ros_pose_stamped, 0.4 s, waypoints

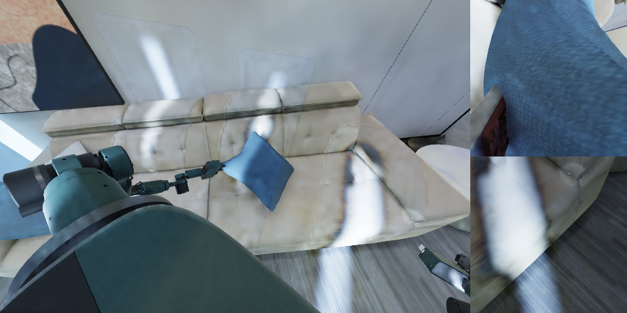R 651 -399 337, 75 0 -66, -1 -100 -1, 86. L 553 511 249, 88 -31 -37, 21 -45 87, 31. Base. Head 40 49. Camera 150 38 1015, 49 46 -74, 64 -77 -7
right_pose: {position: {x: 0.6508, y: -0.3994, z: 0.3370}, orientation: {x: -0.912, y: 0.006, z: -0.411, w: 0.001}}
right_gripper: {position: 0.0860}
left_pose: {position: {x: 0.5528, y: 0.5109, z: 0.2487}, orientation: {x: 0.750, y: 0.350, z: 0.400, w: 0.393}}
left_gripper: {position: 0.0314}
base: {forward: 0.0000, left: 0.0000, turn_left: 0.000}
head: {pan: 0.698, tilt: 0.849}

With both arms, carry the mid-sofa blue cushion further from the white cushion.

right_pose: {position: {x: 0.6509, y: -0.3992, z: 0.3370}, orientation: {x: -0.912, y: 0.005, z: -0.410, w: 0.000}}
left_pose: {position: {x: 0.4568, y: 0.4465, z: 0.3465}, orientation: {x: 0.638, y: 0.509, z: 0.312, w: 0.486}}
left_gripper: {position: 0.0000}
base: {forward: -0.0001, left: -0.0001, turn_left: 0.000}
